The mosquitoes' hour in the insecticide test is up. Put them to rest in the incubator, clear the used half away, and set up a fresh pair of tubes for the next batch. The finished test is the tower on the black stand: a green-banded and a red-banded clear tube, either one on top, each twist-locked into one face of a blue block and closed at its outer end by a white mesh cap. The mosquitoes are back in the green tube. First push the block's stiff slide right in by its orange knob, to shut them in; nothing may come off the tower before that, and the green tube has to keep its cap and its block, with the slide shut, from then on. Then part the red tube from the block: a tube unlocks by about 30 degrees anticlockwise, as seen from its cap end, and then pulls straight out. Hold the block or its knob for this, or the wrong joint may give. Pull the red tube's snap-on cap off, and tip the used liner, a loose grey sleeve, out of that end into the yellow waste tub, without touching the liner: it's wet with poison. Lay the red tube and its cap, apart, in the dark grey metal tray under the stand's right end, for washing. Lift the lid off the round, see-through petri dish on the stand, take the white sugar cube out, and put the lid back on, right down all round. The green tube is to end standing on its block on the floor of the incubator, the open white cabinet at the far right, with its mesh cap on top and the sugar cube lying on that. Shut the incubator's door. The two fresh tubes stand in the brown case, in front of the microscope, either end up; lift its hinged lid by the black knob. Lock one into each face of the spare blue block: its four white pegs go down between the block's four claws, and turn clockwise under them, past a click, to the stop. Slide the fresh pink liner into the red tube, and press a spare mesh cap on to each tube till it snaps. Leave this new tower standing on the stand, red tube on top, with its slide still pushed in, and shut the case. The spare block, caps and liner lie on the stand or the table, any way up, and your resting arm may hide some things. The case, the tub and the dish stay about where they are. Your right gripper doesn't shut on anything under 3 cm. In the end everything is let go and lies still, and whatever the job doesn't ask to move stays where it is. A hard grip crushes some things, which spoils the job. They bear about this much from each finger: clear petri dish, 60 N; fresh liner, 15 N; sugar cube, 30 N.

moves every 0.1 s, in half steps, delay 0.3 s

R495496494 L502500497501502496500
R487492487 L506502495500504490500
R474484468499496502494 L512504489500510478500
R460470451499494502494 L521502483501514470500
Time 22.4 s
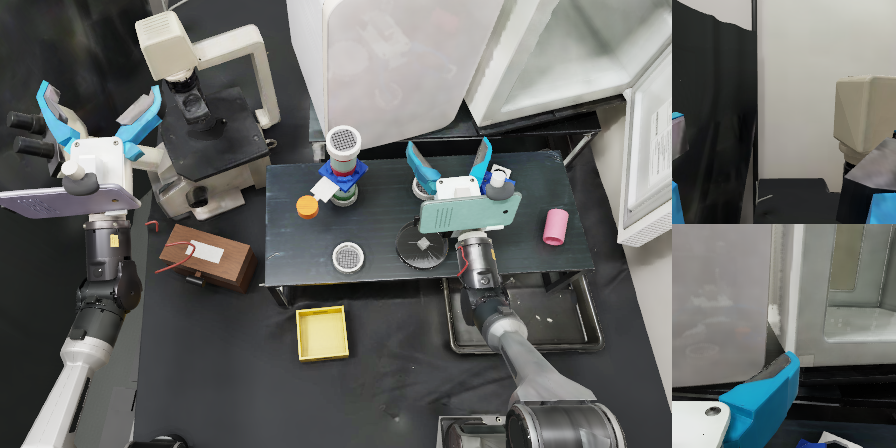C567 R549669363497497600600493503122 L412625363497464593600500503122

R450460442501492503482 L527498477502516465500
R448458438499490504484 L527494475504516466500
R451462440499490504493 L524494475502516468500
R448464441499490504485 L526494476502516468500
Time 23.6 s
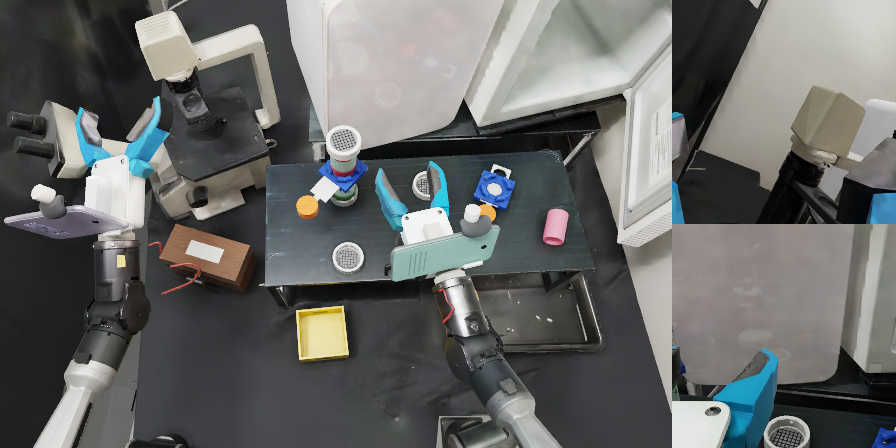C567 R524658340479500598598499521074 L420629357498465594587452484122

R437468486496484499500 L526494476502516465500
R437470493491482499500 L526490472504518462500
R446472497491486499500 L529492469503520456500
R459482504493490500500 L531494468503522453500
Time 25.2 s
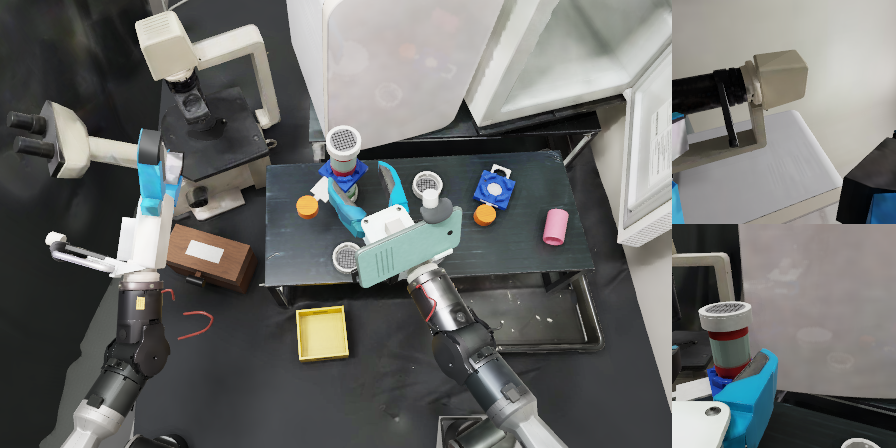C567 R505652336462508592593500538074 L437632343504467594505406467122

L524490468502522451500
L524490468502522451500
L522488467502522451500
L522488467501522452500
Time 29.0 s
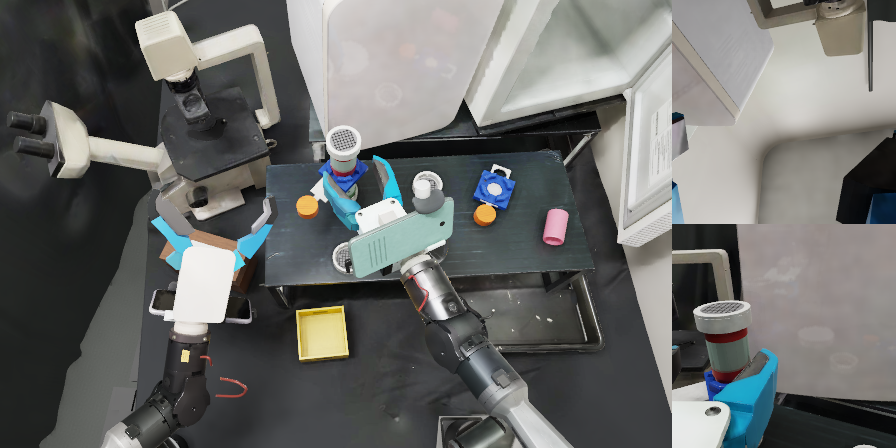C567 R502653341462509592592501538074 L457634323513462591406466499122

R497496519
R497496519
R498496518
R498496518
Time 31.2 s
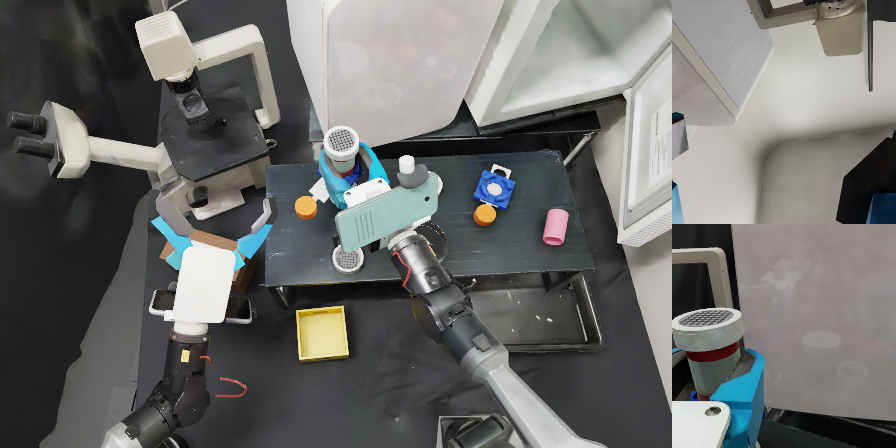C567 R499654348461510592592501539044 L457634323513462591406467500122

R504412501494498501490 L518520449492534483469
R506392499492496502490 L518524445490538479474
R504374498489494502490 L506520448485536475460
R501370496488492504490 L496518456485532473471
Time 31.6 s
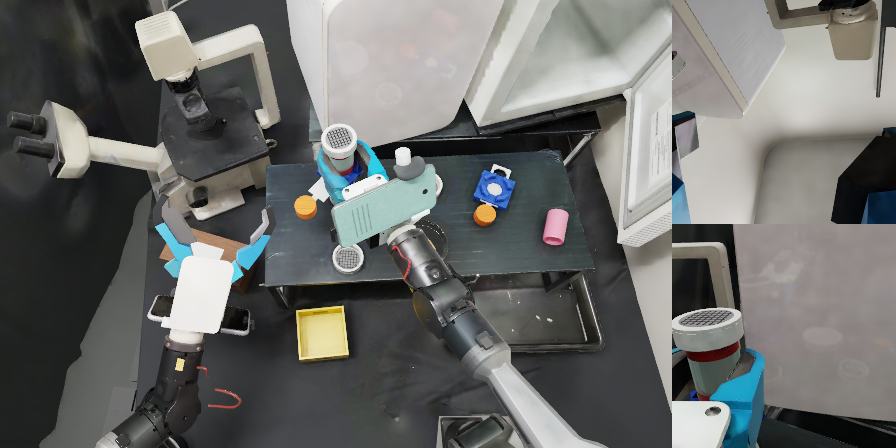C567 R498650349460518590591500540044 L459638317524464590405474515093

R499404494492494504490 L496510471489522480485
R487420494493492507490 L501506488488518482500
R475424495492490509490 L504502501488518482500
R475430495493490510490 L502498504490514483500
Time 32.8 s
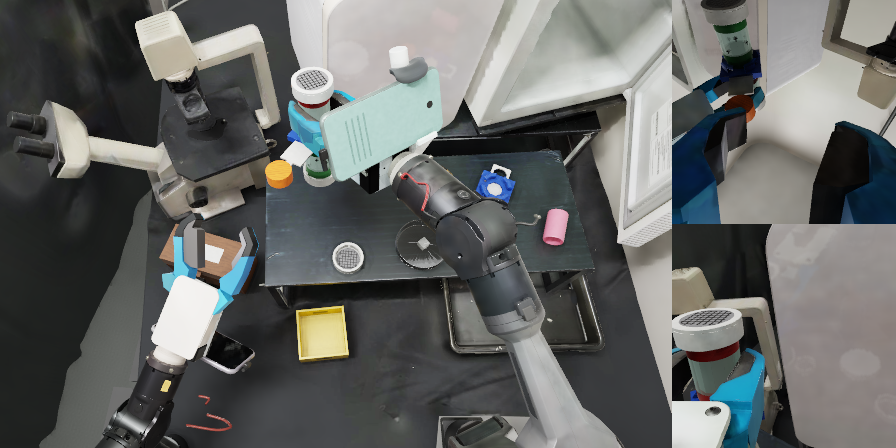C567 R485623346445526579583511554044 L459642312538469587409506541059

R452482492520494506490 L497488501
R467482495515496506490 L498492499
R478482497515498506490 L500494500
R481480499515500506490
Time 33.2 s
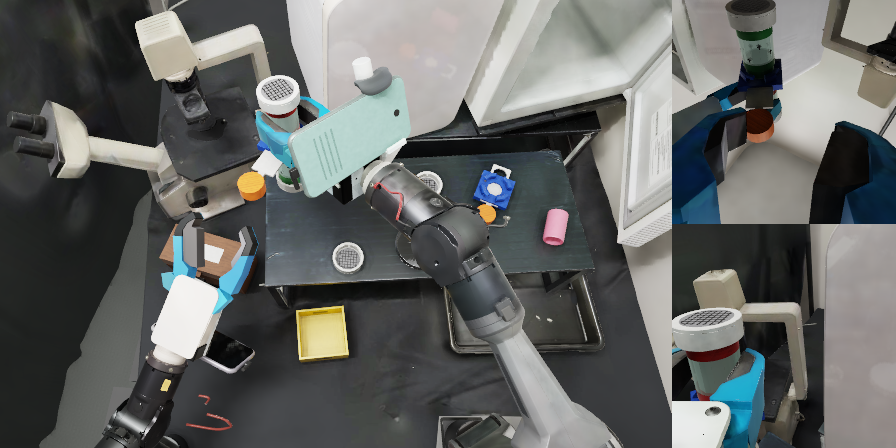C567 R476623344439522577579508560044 L459640312537468587409505541059

R484480499515500506490
R485478497515500506490
R488478499514500505490
R488478499514500505490
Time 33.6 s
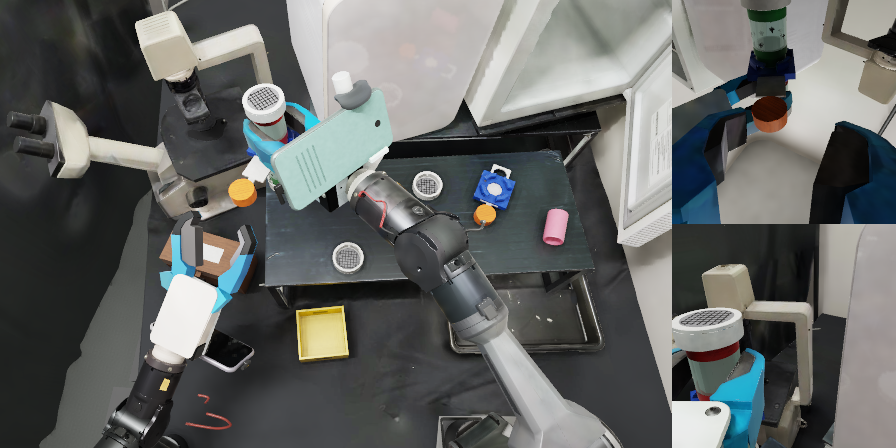C567 R472626344438519576578504562044 L459640312537468587409505541059

R488478499514502505490
R491478499513502506490
R496476499510502507490
R500472500508502506490
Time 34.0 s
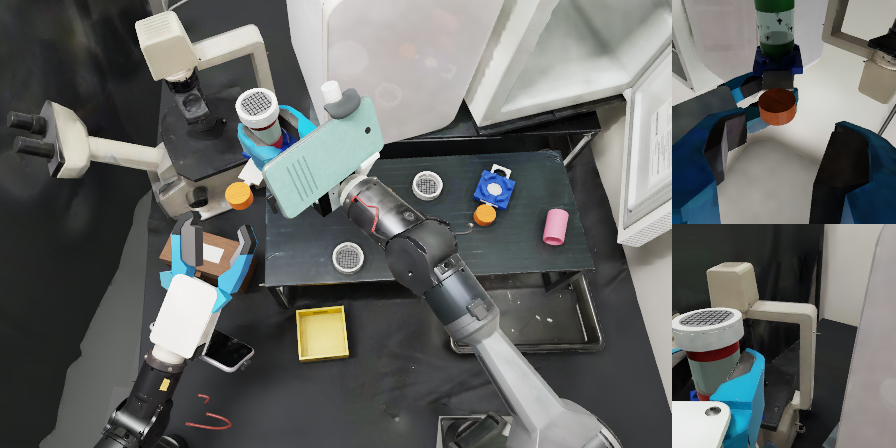C567 R470628344438517577578500563044 L459640312537468587409505541059

R500468500507502507490
R501468498506502509490
R501466498509502508490
R501470498507502507490
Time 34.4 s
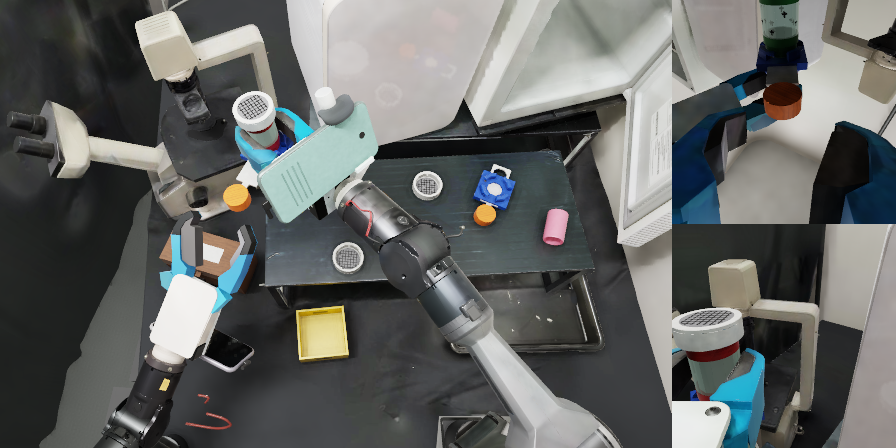C567 R469629344438517577578499563044 L459640312537468587409505541059

R502478497504500505490
R503486495
R503490495
R502492497
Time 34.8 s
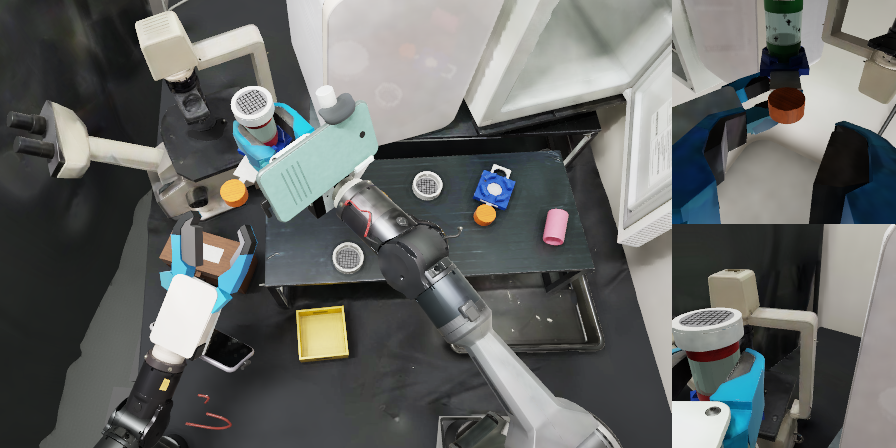C567 R469626345439513578578499562044 L459640312537468587409505541059

R502494497
hold
hold
hold
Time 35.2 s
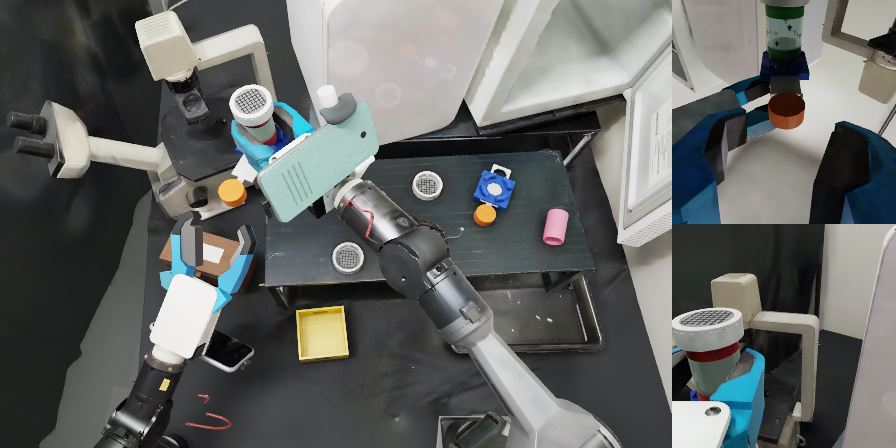C567 R469625344438512577578500562044 L459640312537468587409505541059

hold
hold
hold
hold
hold
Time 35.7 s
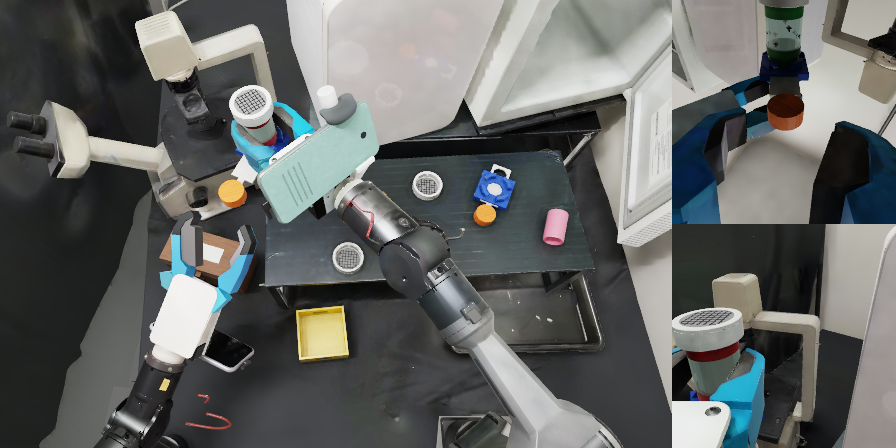C567 R469625344438513577578500563044 L459640312537468587409505541059

L503498507
L505496513
L508490524503500499500
L509488530
L507488522
L508492520
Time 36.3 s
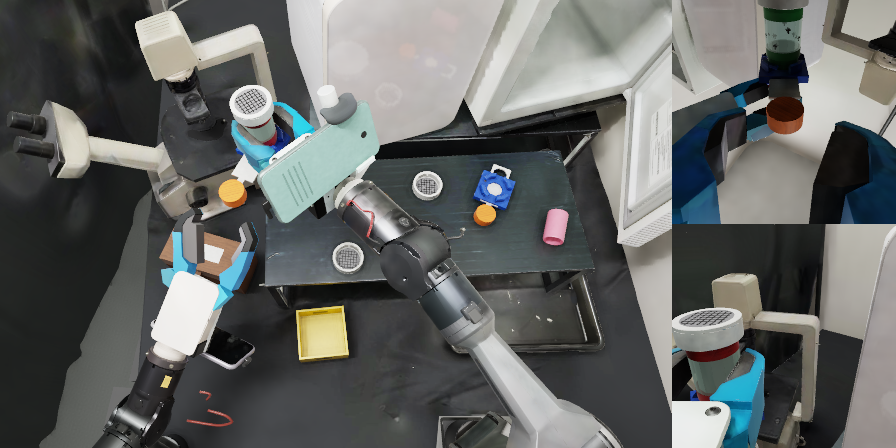C567 R469625344438513577578499563044 L459639314537468587409504540059

L506488516502504497500
L505490518
L507492514
L506494509
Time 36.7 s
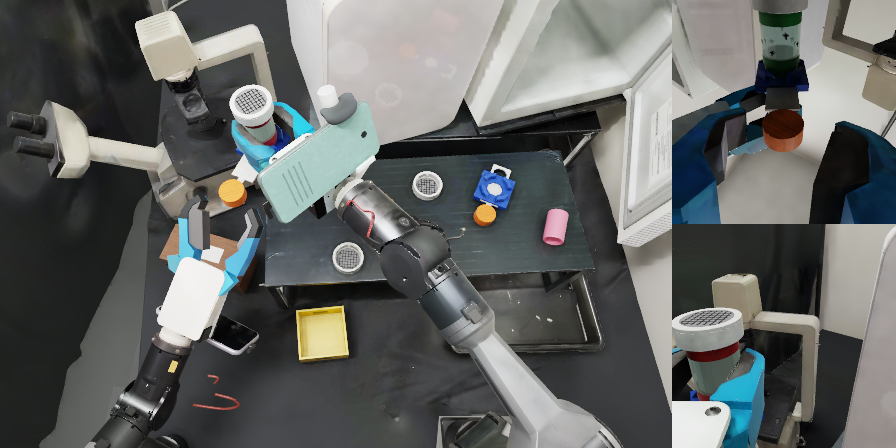C567 R469625344438513577578499563044 L461639319537468587409503540059

L503494509
L504494512
L503494514
L500496510501500496460
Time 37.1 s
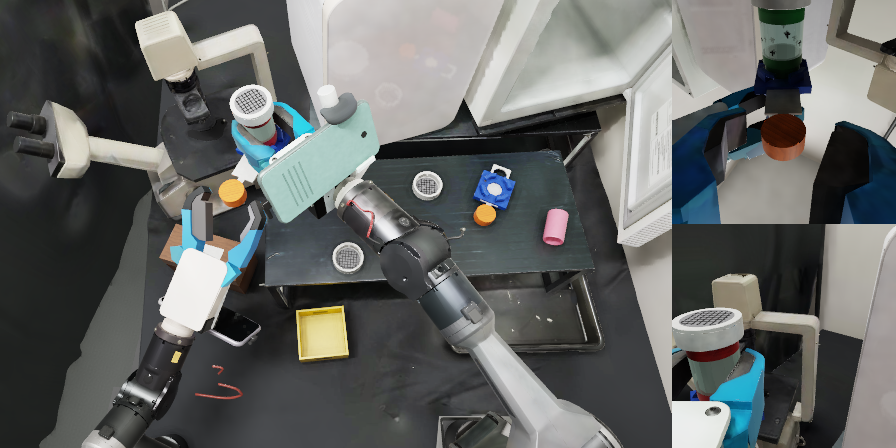C567 R469625344438513577578499563044 L462638321538467586409503542059

L499498504501500496460
L500498500499500497460
L497500501499500497475
L497500501499500497475
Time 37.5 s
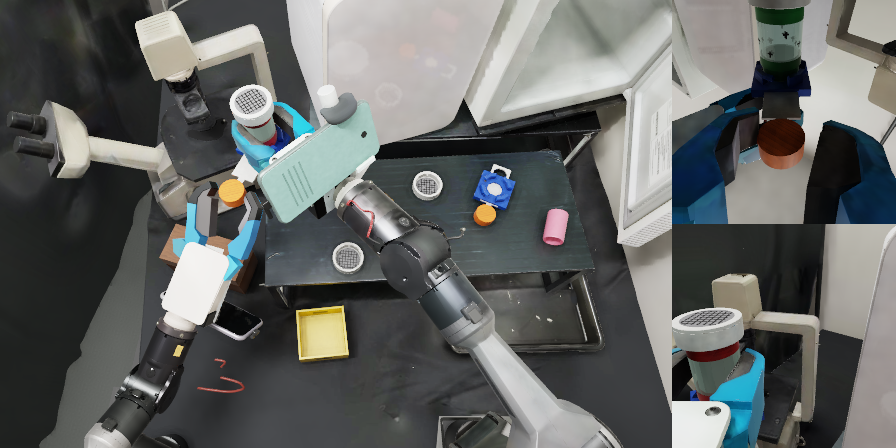C567 R469625344438513577578499563044 L463637323538466586409503541026

L497500501499500497475
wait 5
L501500506
L504500512
L507500519
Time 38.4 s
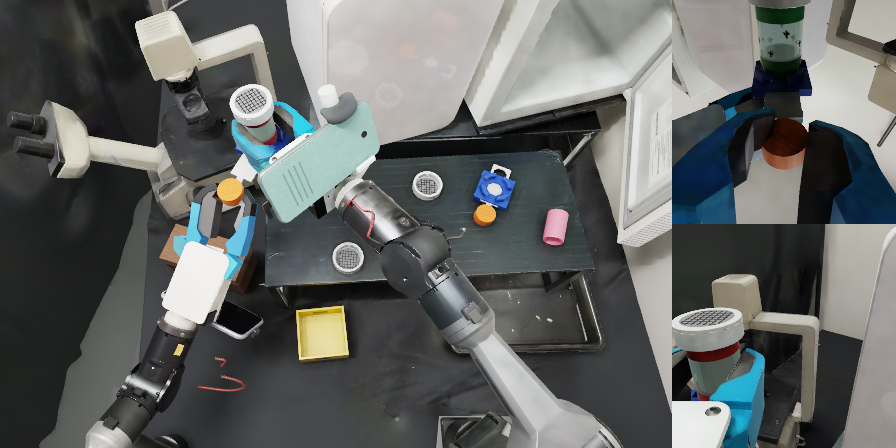C567 R469625344438513577578499563044 L462637323538466586409503541026

L510498524
L510498528
L510498528
L507500522
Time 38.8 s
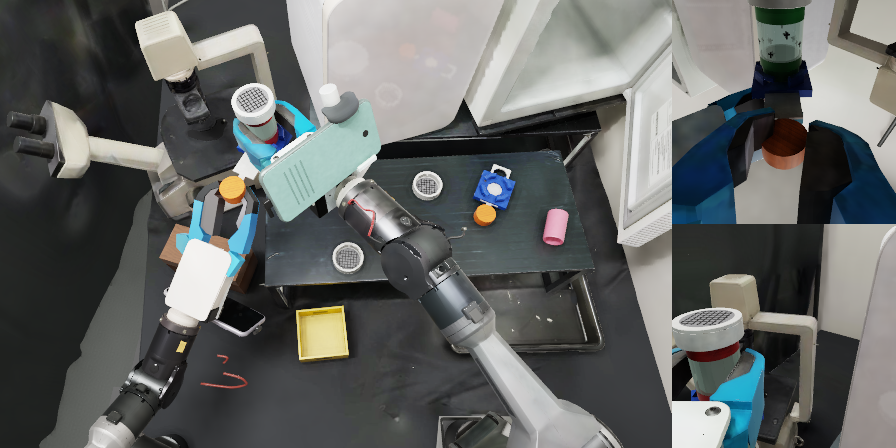C567 R470625344438513578578499562044 L464637324538466586409504542026

L507500519
L504500519
L505500521
L503500517
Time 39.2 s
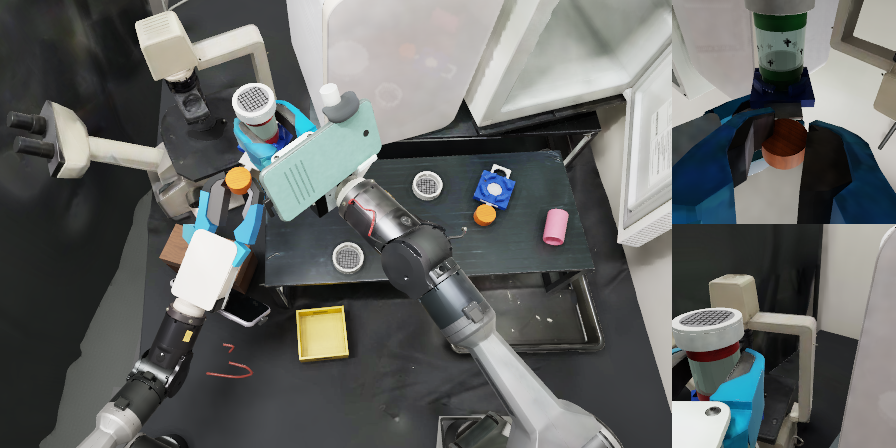C567 R470625344438513578578499562044 L465637328538466586409504542026

L503500517
L505500518
L503500517
L501500513
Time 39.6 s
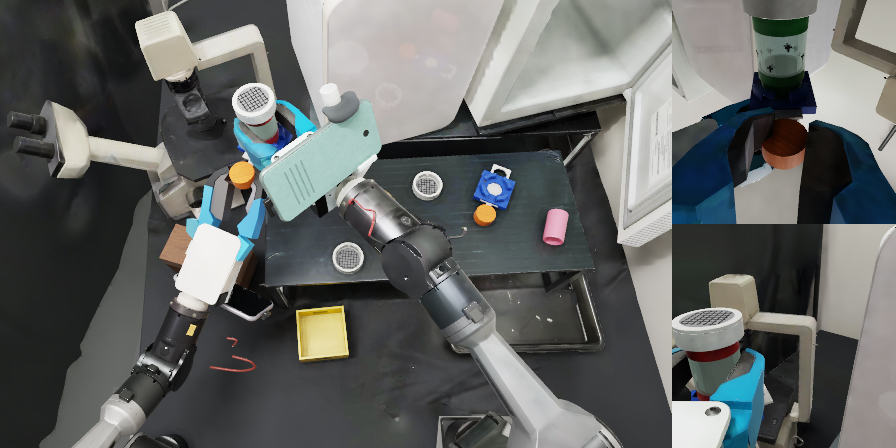C567 R470625344438513578578499562044 L467637330538466586409504542026

L499500509
L498500506
L498500506
L498500506
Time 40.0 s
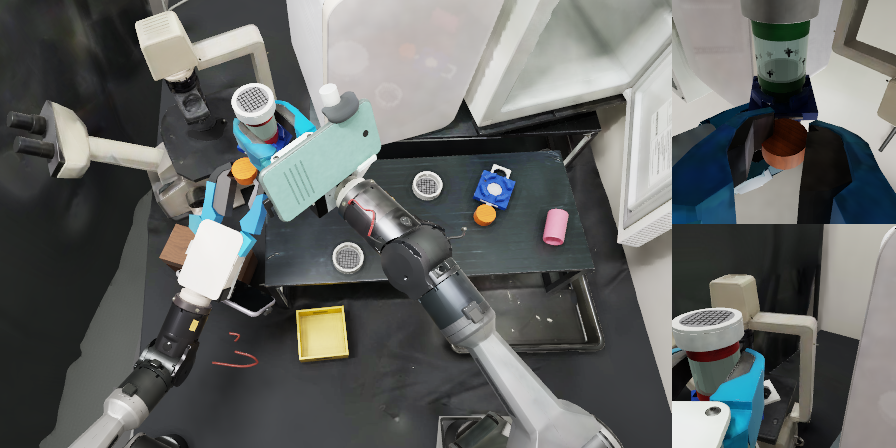C567 R469625344438513578578499562044 L467637331538466586409504542026

L499500504
L499502504
L498502503
R498504499 L498502503
R498504499
R498504499
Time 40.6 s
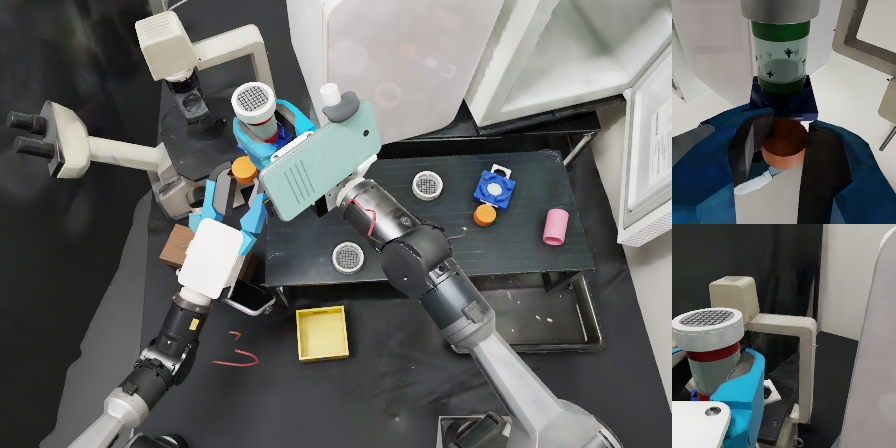C567 R470624345438512578578499562044 L467636331538465586409504542026

R498504499
R498504499 L502504501
R498504499
R498504499
R498504499500498500490 L499504502499504502490
R498506499498494499490 L498504503499508502490
R499508497498488499490 L496504502500516500490
R498510496497484498490 L495506504500522500490
R493508496497474498490 L493504503498520499490
R490506493498466499490 L493502503499518497490
R488504489499454497490 L493500503499510497490
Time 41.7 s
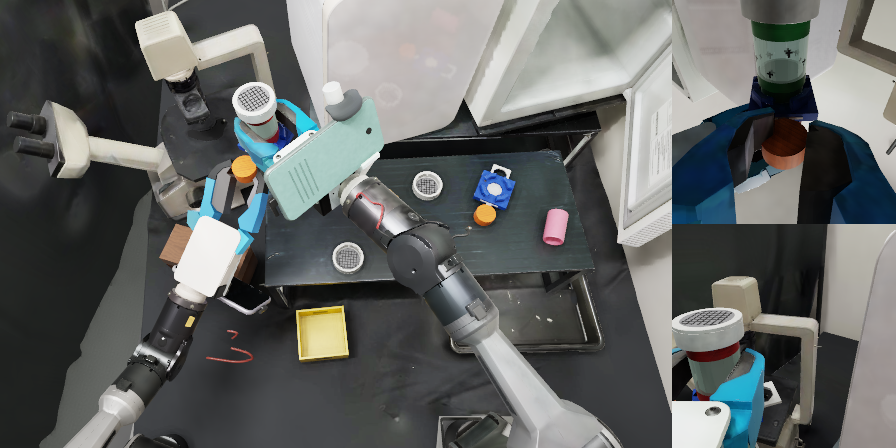C567 R470625344435512575576499565044 L467637332545466583412502548026

R487502487500448500490 L494498501
R487502484500446500490 L496498499
R488502482500446500490 L497496498
R491506484498456499490 L496492495
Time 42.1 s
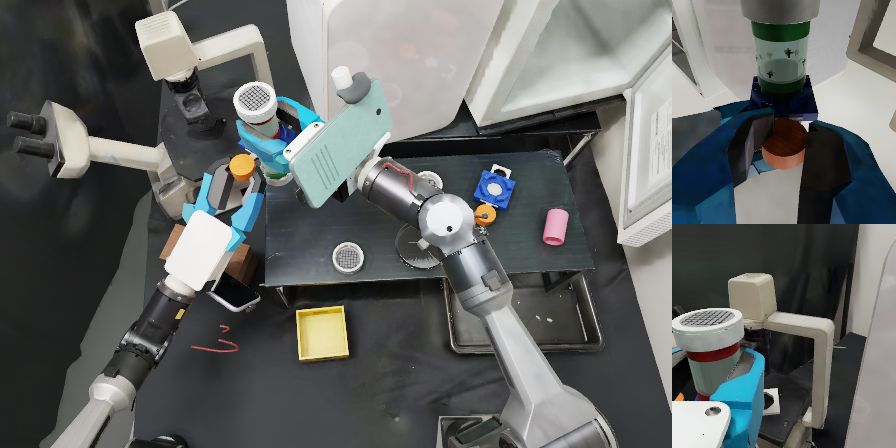C567 R469625345422514561561501579044 L466637333550466580416504554026

R497516491498466499490 L502482487507504497490
R503520502498482499490 L505476482509504497490
R504520508497492501490 L508478481508504498490
R506514509499496502490 L505488486506504499490
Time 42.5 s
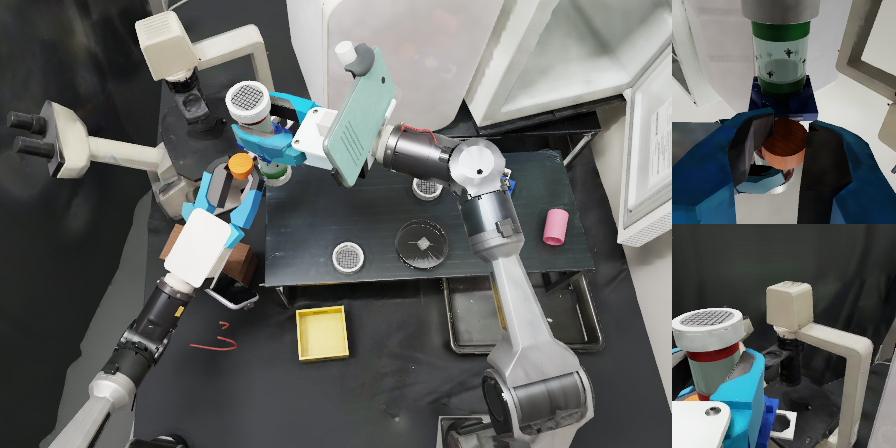C567 R467622341409513539540500592044 L465640335548469582415505552026

R507508512500496500490 L503498492
R507504512500494500490 L502506494
R507502512497492501490 L502514497
R508506513496494499490 L500520500
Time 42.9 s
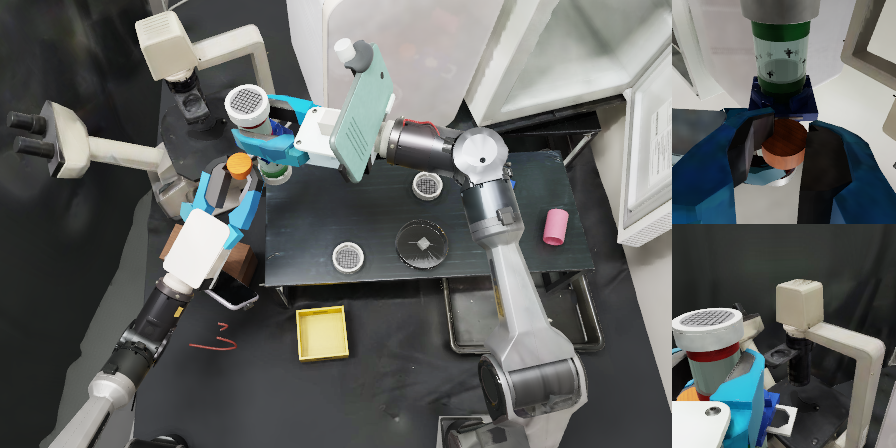C567 R467622341408513536536501593044 L465638333550466580416504554026

R508512513496494499490 L501522503
R510518514 L499516502
R509522516 L499510502
R510524517 L499506502
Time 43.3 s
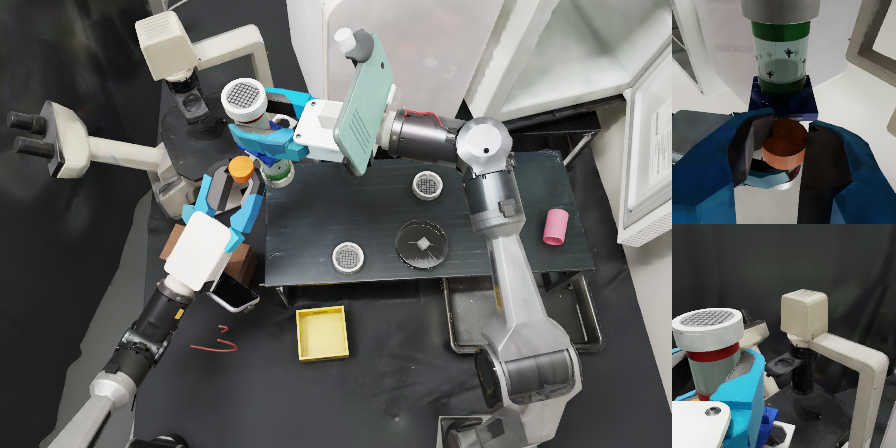C567 R467619340406512533533500594044 L466639333550466579417505555026

R510522517 L499506502
R510522517 L498506503
R507518514 L496506502
R503510509 L496504502
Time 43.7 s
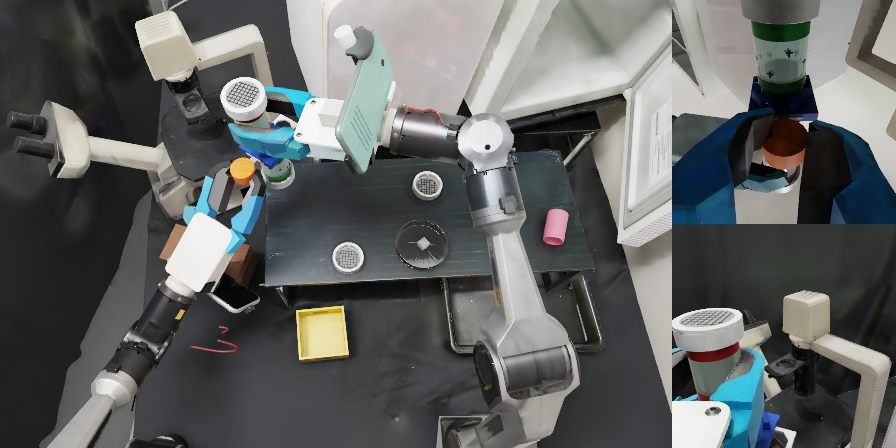C567 R467619340406512532532501595044 L466640332551466579417504555026

hold
hold
R499496497
hold
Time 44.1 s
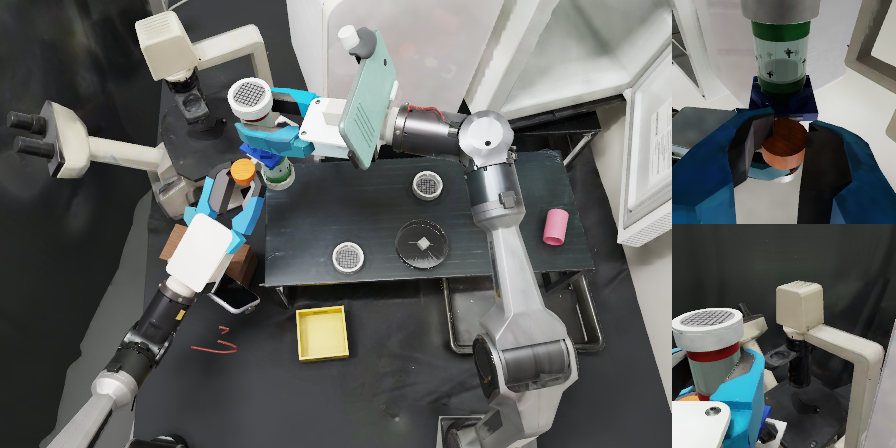C567 R468622343406514532532502595044 L466641333550466579416504555026

hold
hold
hold
R501492496 L501510498
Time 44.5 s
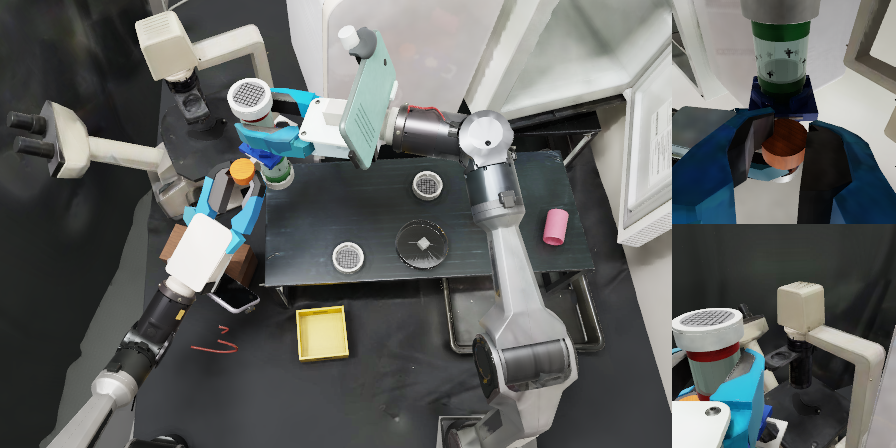C567 R468622342406513532532502595044 L466640333550466580416504555026

R502484494 L501518498501500503490
R515488474499504494490 L500522483505496513490
R528498456500508490490 L497520469510492524490
R539520439500510486490 L499512458515488532490
R542532432501512484490 L505502453517488536490
R537532445502512487490 L506500463513490531490
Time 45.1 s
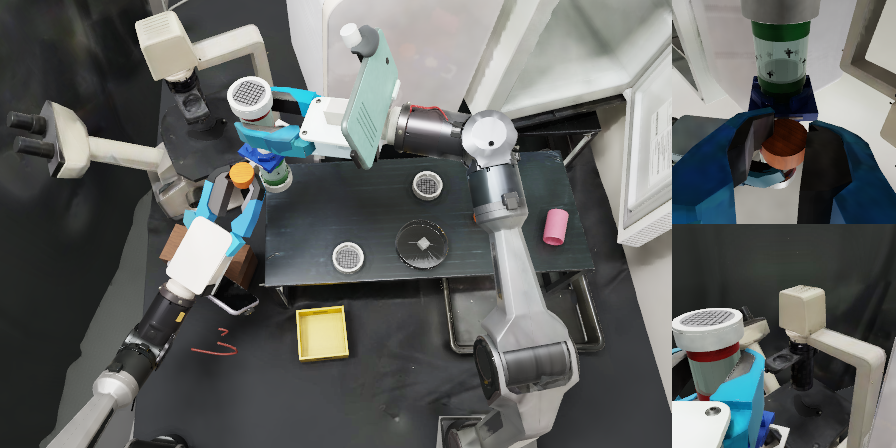C567 R470620339407514533533502594044 L464644332550468581415500552026

R536544457502514487490 L507504468513490531490
R537554463502514487490 L506510470512490532490
R533554469503514488490 L505510475511490529490
R531558468505514486490 L505512479513490531490
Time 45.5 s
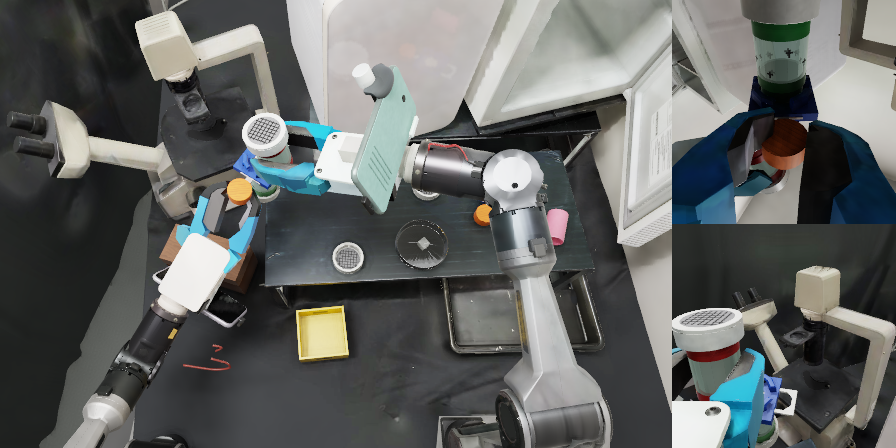C567 R475624327409521536537500593044 L464643325550468580413481546026

R532562466505514486490 L506514480512488532490
R531562465505512486490 L505512482513488531490
R530564463505512486490 L506516485515488535490
R532566464505512486490 L508518484517486538490
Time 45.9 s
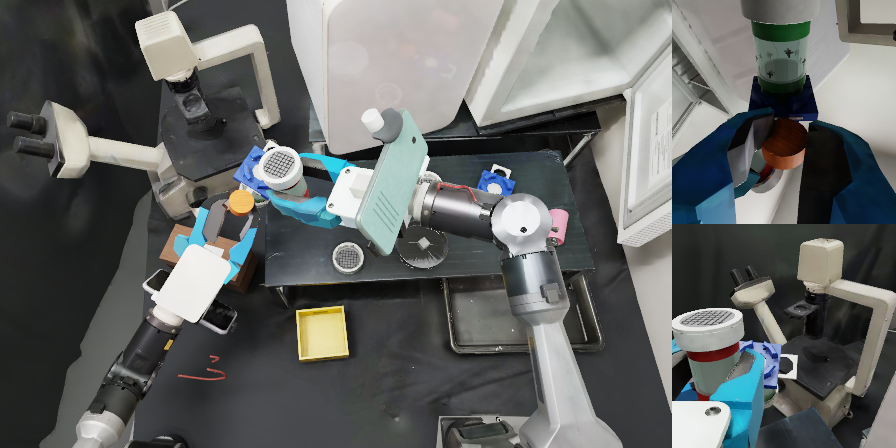C567 R481635319413527542543496590044 L464644321550470581416462538026

R526554472503510488490 L512520486520486542490
R521540480504508491490 L510522490520484545490
R513522492502506494490 L513522492520486545490
R508512498503504495490 L516524491520488545490
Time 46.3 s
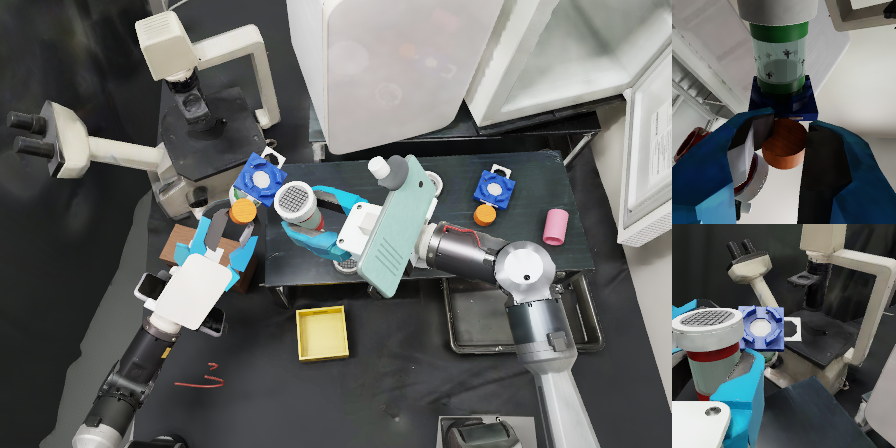C567 R485644313417531547547493588044 L464647319549472582423442527026

R506508502 L519524493520488545490
R504506501 L519526493522488546490
R504508501 L518526495522488546490
R504506501 L513522499521488543490
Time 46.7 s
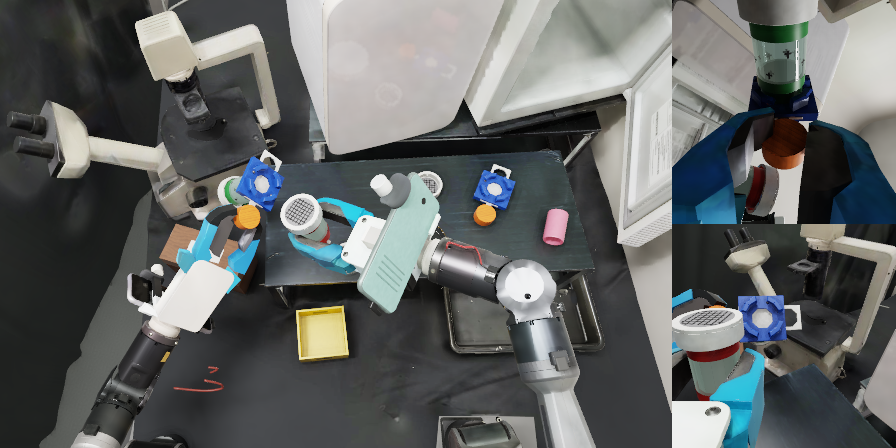C567 R486645312418532548548492587044 L466650318550475583439422514026

R502506501 L512522501522488542490
L512522501522488542490
L512522501521490543490
L511524502520490542490
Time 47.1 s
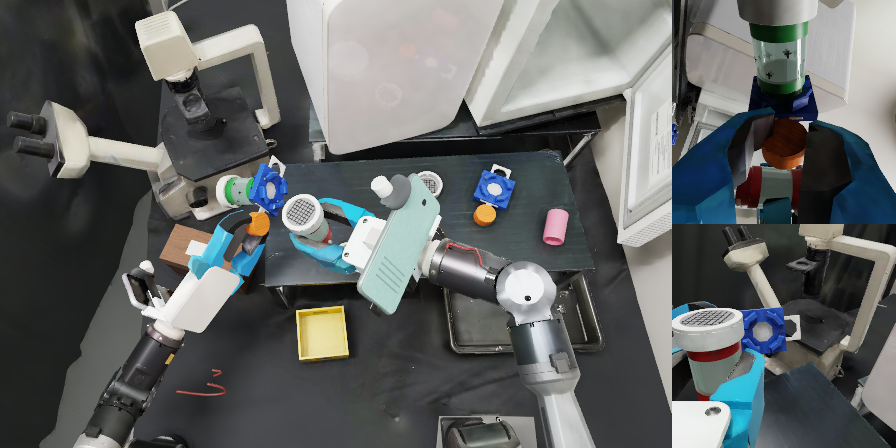C567 R486646312419532549548491587043 L468654318552477582457410501026

L511526502520490542490
L514524500520490545490
L512522501520490545490
L509522501520490545490
